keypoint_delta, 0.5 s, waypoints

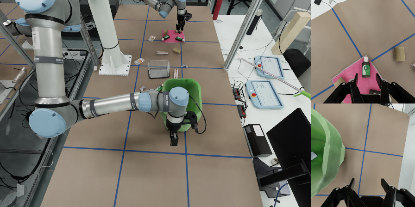R 74 788 327, -4 99 -14, 7 -14 -99, 88. L 244 916 1519, 8 99 -6, -57 0 -82, 61. Camera 1021, -1 82 57, 100 1 0

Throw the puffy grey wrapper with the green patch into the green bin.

R397422625503503484522491489 L500500500503500504497500496
